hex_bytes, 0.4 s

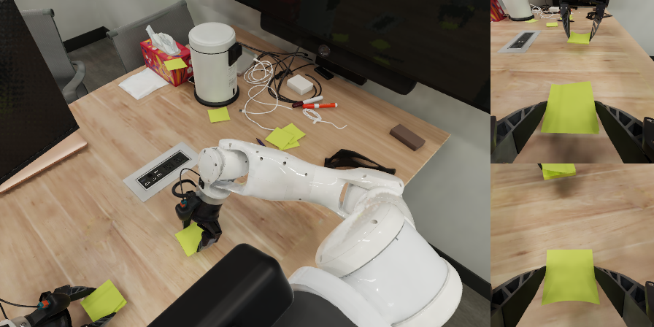R -132 758 382, -36 89 -26, -57 1 82, 74. L -331 757 209, 51 67 54, 73 1 -69, 74. Camera 815, 0 77 64, 100 0 0

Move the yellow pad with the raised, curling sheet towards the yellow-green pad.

B0B77CADF8BC8116A32738028267FB7BB80483F257
